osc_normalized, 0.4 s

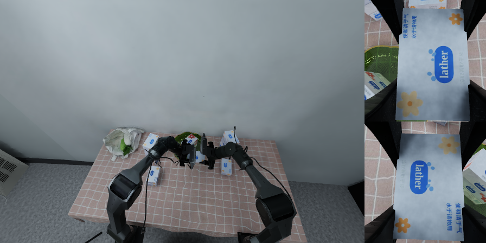R 363 -58 185, 20 55 -81, 97 -1 23, 56. L 368 5 182, 16 -55 -82, -97 5 -23, 57. Camera -43 29 962, 65 4 -76, 7 -100 1

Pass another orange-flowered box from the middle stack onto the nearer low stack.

[0.005, -0.014, -0.004, -0.001, 0.000, -0.013, -0.90, 0.000, 0.000, 0.006, -0.003, 0.000, 0.015, 0.68]
